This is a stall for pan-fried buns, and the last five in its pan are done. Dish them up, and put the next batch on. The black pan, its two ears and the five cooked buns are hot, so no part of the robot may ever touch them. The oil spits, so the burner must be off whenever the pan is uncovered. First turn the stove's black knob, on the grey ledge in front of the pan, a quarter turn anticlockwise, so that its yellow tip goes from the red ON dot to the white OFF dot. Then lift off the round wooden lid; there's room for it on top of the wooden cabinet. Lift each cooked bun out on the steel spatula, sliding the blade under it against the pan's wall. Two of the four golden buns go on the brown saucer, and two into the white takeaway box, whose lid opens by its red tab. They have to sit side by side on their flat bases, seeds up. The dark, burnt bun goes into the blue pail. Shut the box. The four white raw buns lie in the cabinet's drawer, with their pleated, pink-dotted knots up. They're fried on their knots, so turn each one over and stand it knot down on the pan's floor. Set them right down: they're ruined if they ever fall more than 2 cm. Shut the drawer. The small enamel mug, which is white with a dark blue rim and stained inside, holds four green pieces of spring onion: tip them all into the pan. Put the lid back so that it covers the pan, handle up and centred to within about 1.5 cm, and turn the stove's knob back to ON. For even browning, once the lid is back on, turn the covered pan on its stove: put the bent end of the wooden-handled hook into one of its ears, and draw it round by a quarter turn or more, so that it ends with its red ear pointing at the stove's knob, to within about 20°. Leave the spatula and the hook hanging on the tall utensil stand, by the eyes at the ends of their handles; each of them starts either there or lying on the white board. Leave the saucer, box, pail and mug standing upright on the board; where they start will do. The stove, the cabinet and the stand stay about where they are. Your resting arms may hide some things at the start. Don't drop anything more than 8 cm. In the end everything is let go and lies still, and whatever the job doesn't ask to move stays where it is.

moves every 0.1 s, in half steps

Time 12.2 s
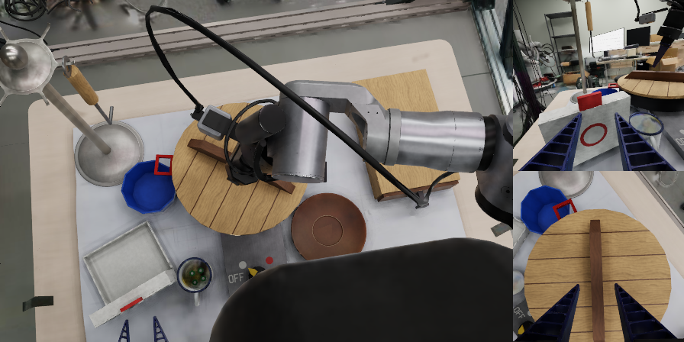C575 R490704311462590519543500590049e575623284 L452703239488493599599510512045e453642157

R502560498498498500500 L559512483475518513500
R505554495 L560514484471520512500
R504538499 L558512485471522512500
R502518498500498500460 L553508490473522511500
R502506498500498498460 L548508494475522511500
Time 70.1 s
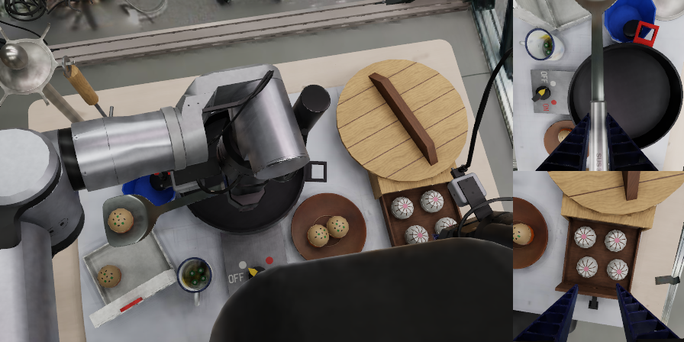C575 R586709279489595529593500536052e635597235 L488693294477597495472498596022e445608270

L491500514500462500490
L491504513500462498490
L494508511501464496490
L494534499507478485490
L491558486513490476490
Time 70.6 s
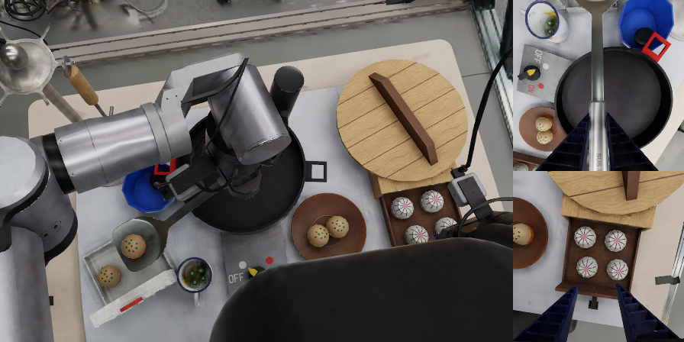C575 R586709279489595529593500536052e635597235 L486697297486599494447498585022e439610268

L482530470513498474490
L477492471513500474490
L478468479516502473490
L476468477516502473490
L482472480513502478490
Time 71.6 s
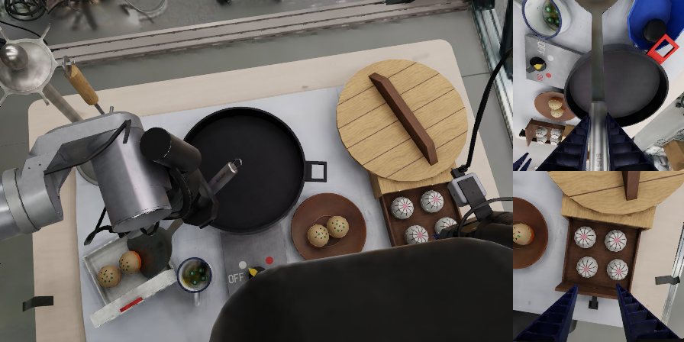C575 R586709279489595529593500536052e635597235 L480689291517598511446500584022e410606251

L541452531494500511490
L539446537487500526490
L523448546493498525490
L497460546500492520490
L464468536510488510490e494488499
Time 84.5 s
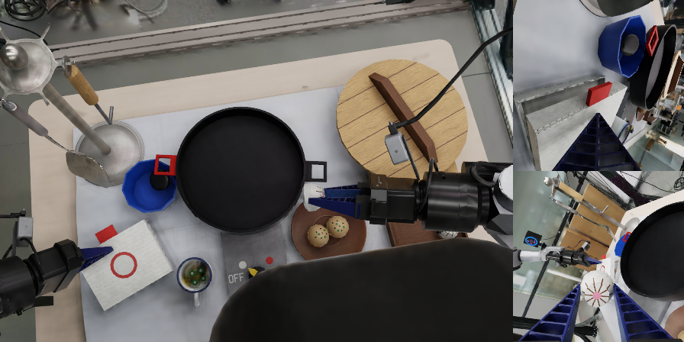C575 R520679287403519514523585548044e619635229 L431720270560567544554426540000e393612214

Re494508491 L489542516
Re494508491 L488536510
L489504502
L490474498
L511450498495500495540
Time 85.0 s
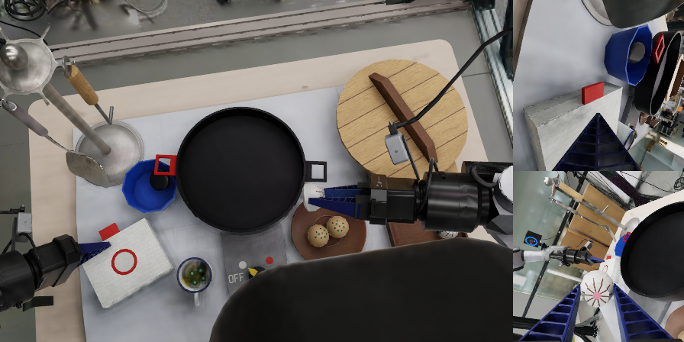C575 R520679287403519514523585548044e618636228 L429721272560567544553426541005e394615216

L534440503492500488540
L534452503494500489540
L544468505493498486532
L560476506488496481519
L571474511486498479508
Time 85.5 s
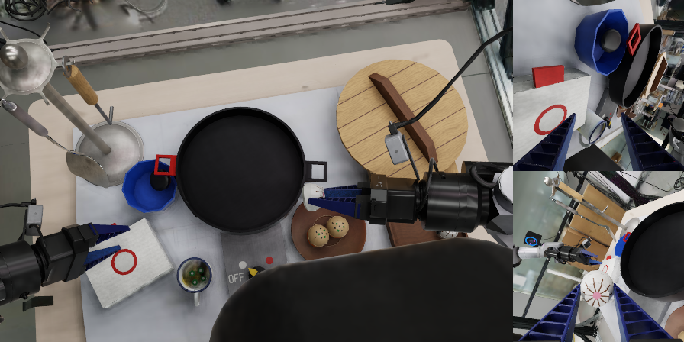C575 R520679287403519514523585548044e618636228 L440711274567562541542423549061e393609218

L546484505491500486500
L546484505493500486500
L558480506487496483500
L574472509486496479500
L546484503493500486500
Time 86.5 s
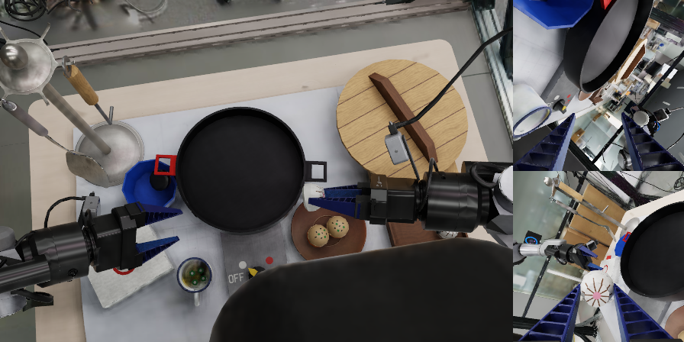C575 R520679287403519514523584548044e618636228 L466701279581547534517425564062e396612225

Re495506493 L556478507487498483500
L571472511486498479500
L544484505493498486500
L544484503493498486500
L555478509487496483500
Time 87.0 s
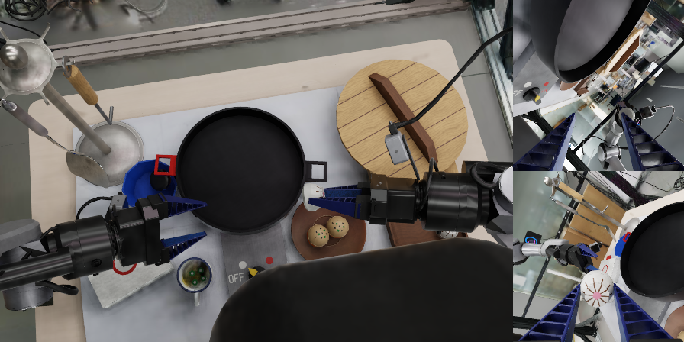C575 R520679287403519514523584548044e618637227 L479696281586538533504430571062e398616228

L574472509486498479500
L544482507493498486500
L544484507493498486500
L555478509488496481500
L571472511486496479500
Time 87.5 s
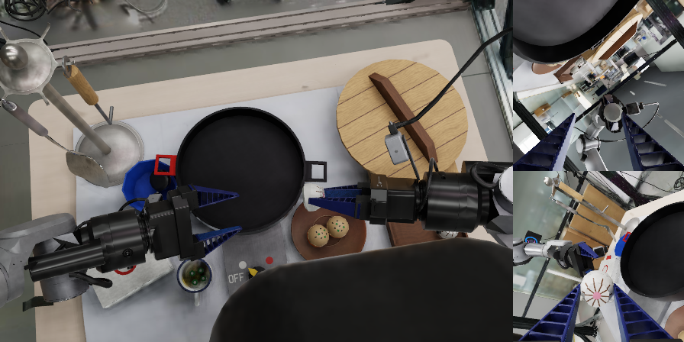C575 R520679287403519514523585548044e618637227 L494691283591527532491438578062e402621232

L542484505492498488500
L542484503492500488500
L545482507489498485500
L549480508491498484500
L537486508494498489500
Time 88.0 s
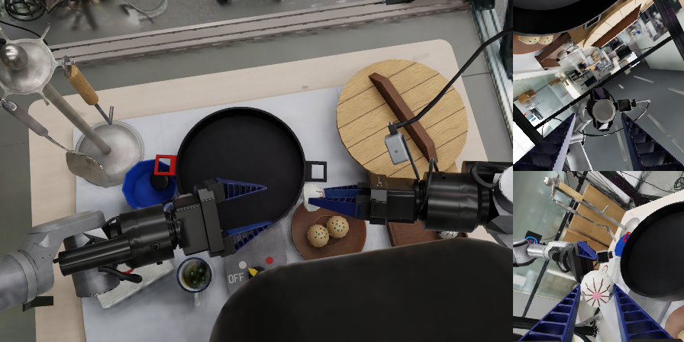C575 R520679287403519514523585548044e618637227 L506686285593518532483446582062e407626234

L529490506494498491500
L524492505493498493500
L518496504495498495500
L514496503497498495500
L512496502
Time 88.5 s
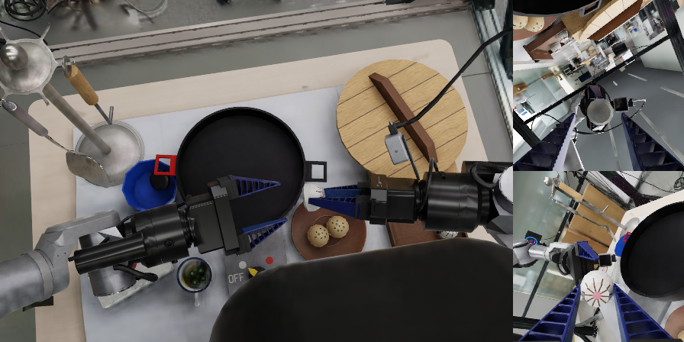C575 R520679287403519514523585548044e618637227 L511684286593514533478450584062e409629235

L512498502496500497500
L512496500497500495500
L512496500
L510498502498498498500
L505498503
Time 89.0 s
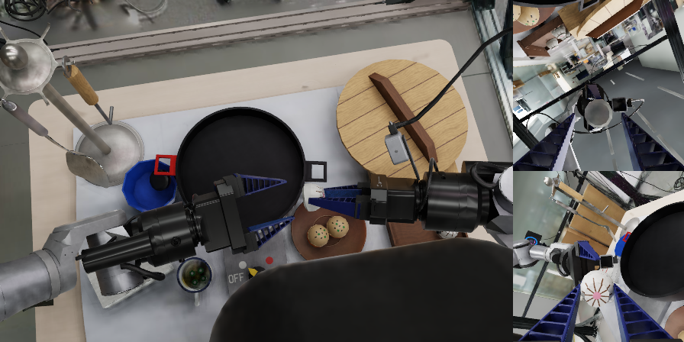C575 R520679287403519514523585548044e618637227 L513683287594512533476452585062e410630236

hold
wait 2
L510498500
L520494500
L538486502
L552482507
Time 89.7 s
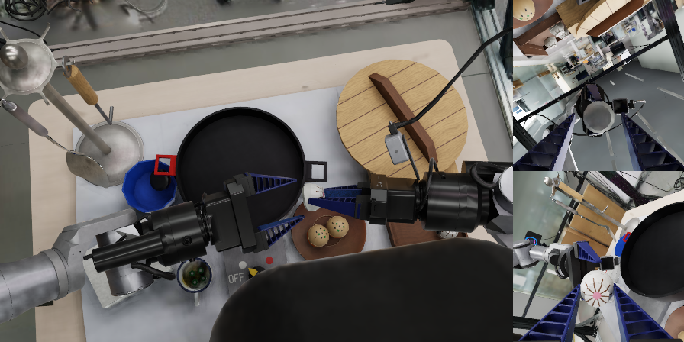C575 R520679287403519514523585548044e618637227 L519682287593513534476453585062e412631236

L546482505
L532486504
L514494503500502500460
L506496499500502500460
L500500498500500500460
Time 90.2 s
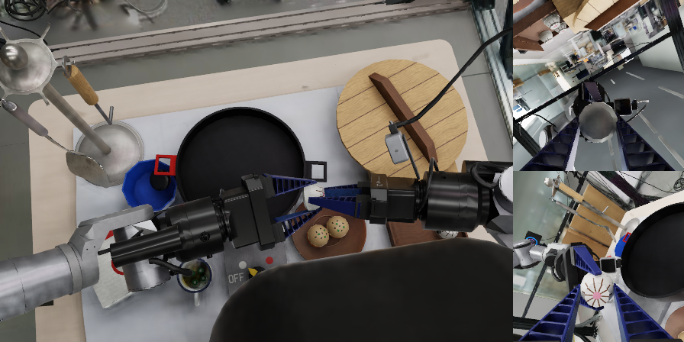C575 R520679287403519514523584548044e618637227 L524679288594512533477453585044e414632238

L498502500500500500460
L498500500500500500460
L498500502500500500460
hold
hold
R500500500500500500514
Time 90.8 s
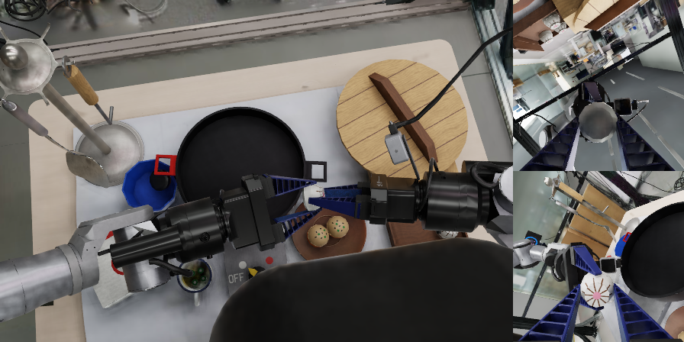C575 R520679287403519514523584548044e618637227 L524679288594512533476453585044e414632238

R500500500500500500513
R500500500500500500511
hold
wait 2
R524492503 L492504498
R548486504 L482506496
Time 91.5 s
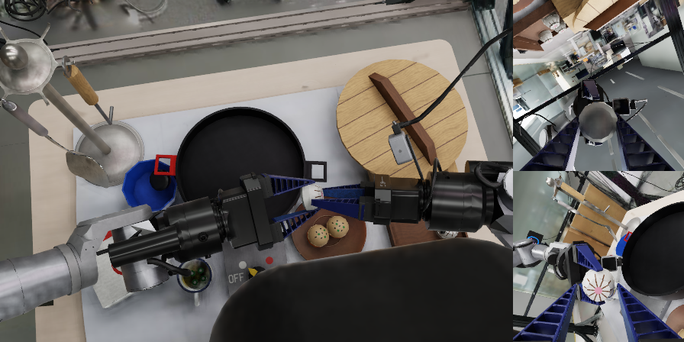C575 R523678287403518513523585548055e619636227 L523679288594512533476453585044e414632238

R568498506502498490500 L476512497505504505490
R573512503506494481500 L473516501509506508490
R548508504505496487500 L483510503507504507490
R545520499506494481500e512482500 L490512508512510513490
R554534495508490471500e518472504 L496514511521516519490
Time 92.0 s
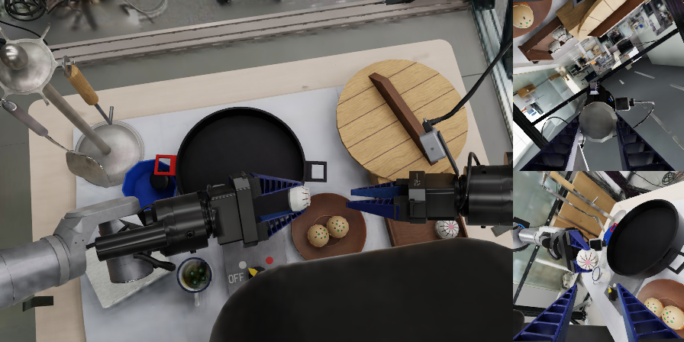C575 R538681287406533510533578553055e624629227 L518683289595517528486444582044e413628241

R564538499511488466500 L494516521526518522490
R562538494511488466500 L495516515524518523490
R562538494509488465500 L494516517524518523490
R562538494509488467500 L492516517526518524490
R562538494511488467500 L492518519526520524490
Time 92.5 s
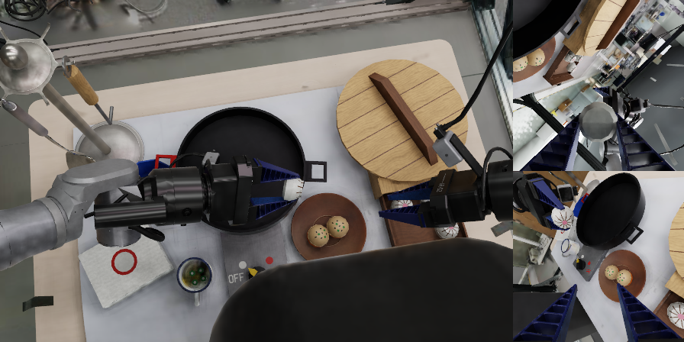C575 R554691286420559504548560564055e630618230 L516687293593532518512427567044e415620250

R562538494511488466500 L494516517524520521490
R561538492509486465500 L494516517524518521490
R561538492509486467500 L495516515524518523490
R560538494509488467500e505480503 L494516517526518524490
R560536494509488467500e505482503 L494516519526520524490
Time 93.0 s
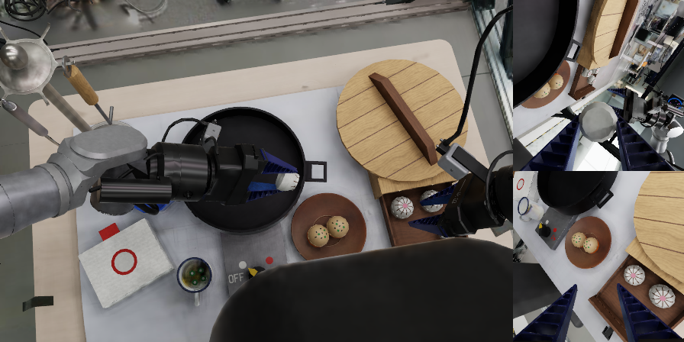C575 R571702285442581502555538574055e633610232 L514691298587547511538419545044e419613257

R560534494509486467500 L494516517524520523490
R562538494511486467500 L494516519524518521490
R560538494511488467500 L492516519524520521490e515484515
R559536492509488467500 L492518517524520521490
R559536492509486467500 L495512524527518520490
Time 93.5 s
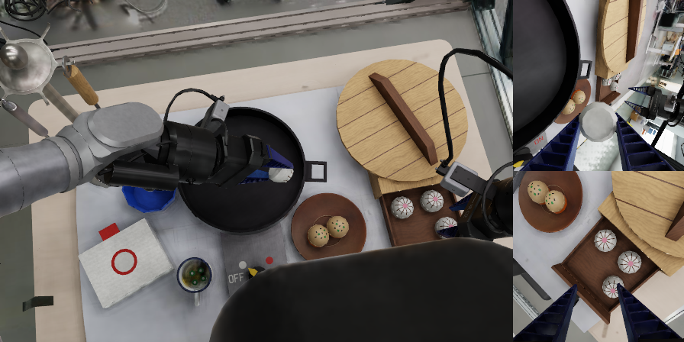C575 R588712283469595505554513583055e633607233 L511695303578562509559422519044e424607262

R558536494509486467500 L494514521526520522490
R546528495507490475500 L492516519524522521490
R529520496506494483500 L492516521524522521490
R513510497502496492500 L489518522524520521490
R501504496 L489516522524522521490e516494509
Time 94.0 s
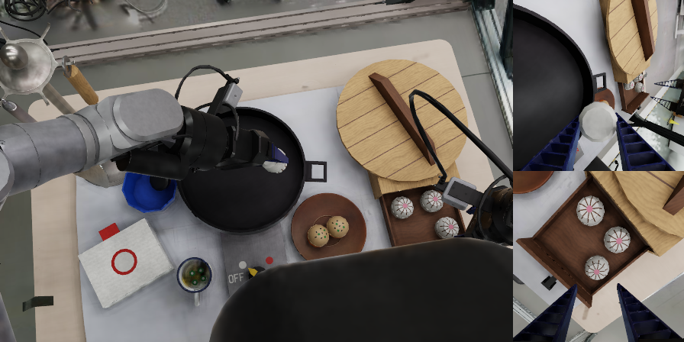C575 R597717282485598508550500587055e633608233 L508700308567574510575434490044e430602267

L489516522524522521490e515500507
L493512525523522517490
L493514523523522517490
L489518524525522519490
L489516522524522521490
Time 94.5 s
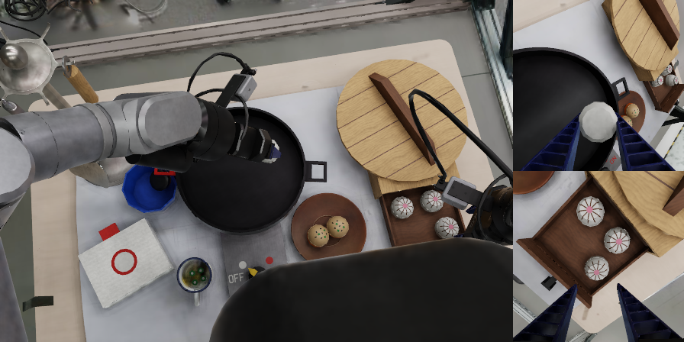C575 R597717283485598508549500587055e633608233 L505704314555582515580453462044e435600269

L489516522524522521490
L489516522525524519490e519498506
L490518520523524519490e517502506
L494514521523522519490
L494514521521520519490
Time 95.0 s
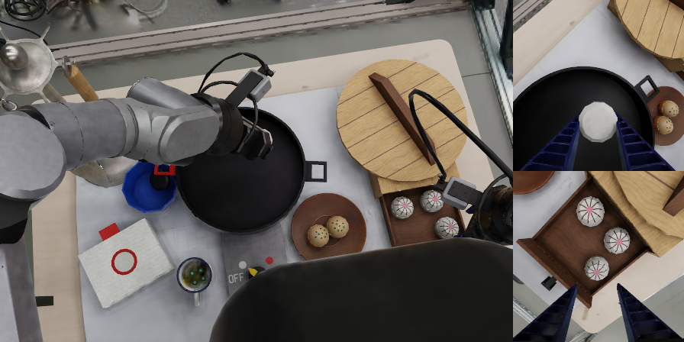C575 R597717283485598508549501587055e633608233 L502708321543587524576478439044e441598271

L496508511514514511490
L496508507511510508490
L496510507511512508490
L499510504511512508490
L499510506509510508490
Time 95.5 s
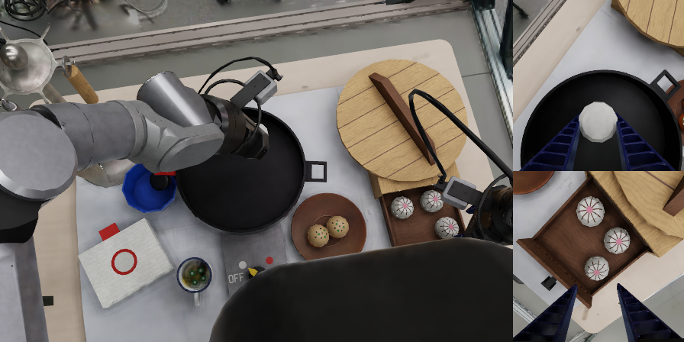C575 R597717283485598508549501587055e633608233 L500709324538588529571492430044e443598271

L502506500505508505490
L500508502507506506490
L497508505509508508490e498510498
L502508498505508505490
L507502497
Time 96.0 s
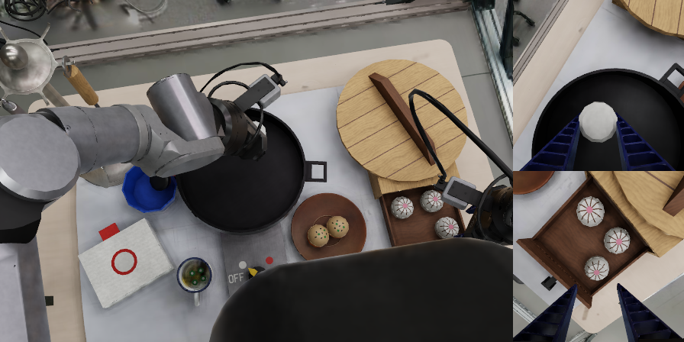C575 R597717283485598508549501587055e633608233 L499711325535588532567500426044e444599271

L507502497
L507502497
L505502497
L504500499
L505500497
L502502498
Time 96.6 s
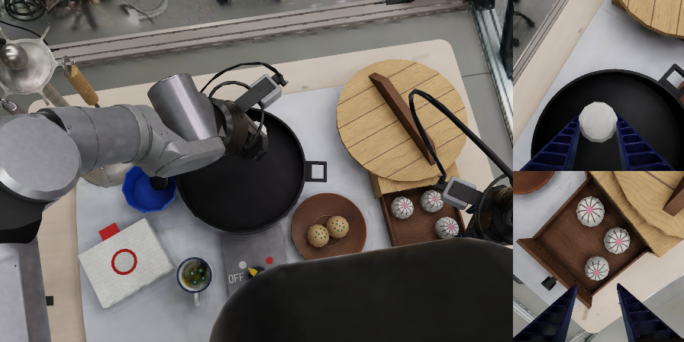C575 R597717283485598508549501587055e633608233 L499711325535588532567500426044e444599271

L504502499
L505502497
L505500497
L505500497
L505500497
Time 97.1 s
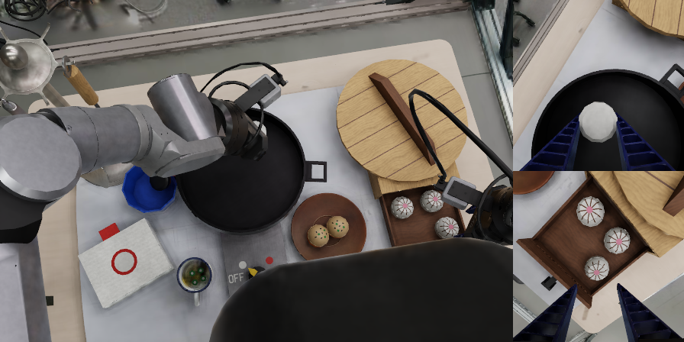C575 R597717283485598508549501587055e633608233 L499711326535588532567500426044e444600271

L505500497
R500500498505506505500 L505518497
R498502498508512510500 L507534495
R499518496506514509500 L507556493
R498534502504512509500 L507564497e500580482
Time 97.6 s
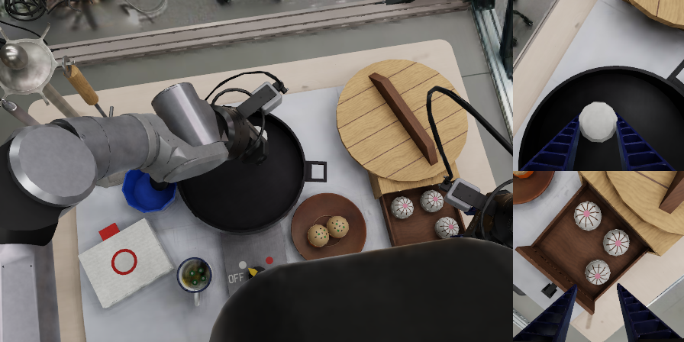C575 R596719283479597514556500583055e633609230 L499718325535588532566501425044e445606271

R497552504503506505500 L503550496e492570480
R497562504 L505528497
R493550505 L506508499500500498514
R497538504 L506502499500502498513
R499518504500500500460 L506500499500502498511e488522489
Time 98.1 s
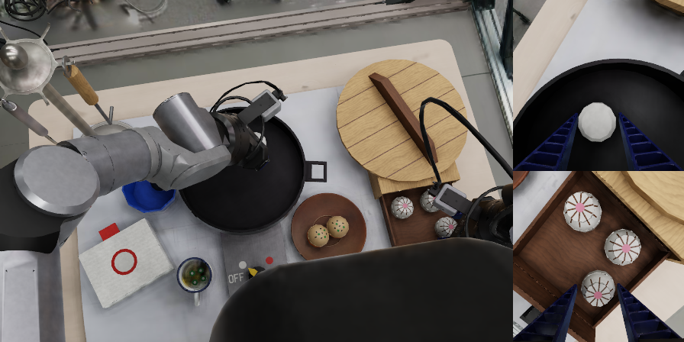C575 R595731283478597515557500582050e630619229 L499724325536588532566501425055e444614268

R502506502500500500460 L504500499e484526487
R502498502500500498460 L501478496
R502500502500500498460 L497454493
R500482500500500500460 L500436488495498497507
R502464498 L505434476489494494507e460466498
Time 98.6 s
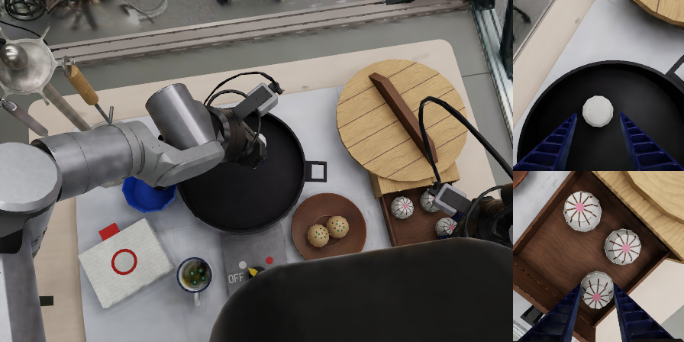C575 R595730283479597514557500582044e630618229 L498715323536588530568497427060e438611267

R502442498501500504490 L513452476482486488500e471488494
R496430497501502506490 L522478472475482485500
R496454499 L516494481484488491500
R475472501497504514490 L513494486486486491500
R457474499494510527490 L519490475476482487500
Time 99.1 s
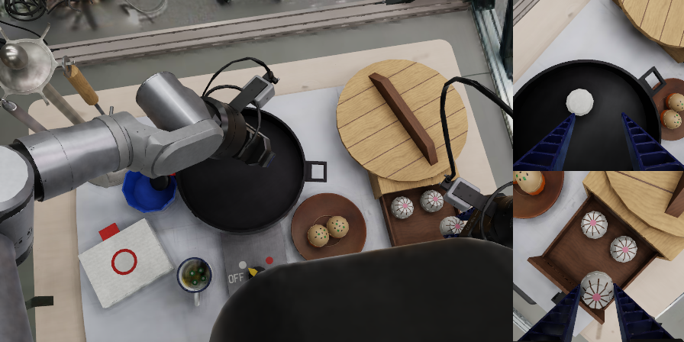C575 R591718282470594513559508580044e633608229 L501709318541589520577478440062e434610266

R456470507496514530490 L519488475473480484500
R454476505496514532490 L519488477473478484500
R450476504496514532490 L520490473473478484500
R452478504494516531490 L520490473473478484500
R450476504493516533490 L520490473473478484500
